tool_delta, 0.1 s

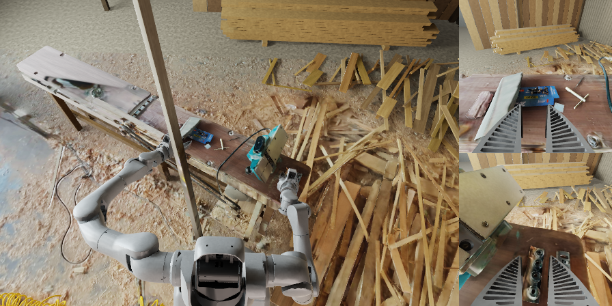R 339 1294 721, 21 62 76, 97 -1 -26, 46. L -220 1227 891, 41 53 75, 88 0 -48, 41. Camera 1346, 1 83 55, 100 -2 0

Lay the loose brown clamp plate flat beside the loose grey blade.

R519498458500501500502 L500500500500500500501
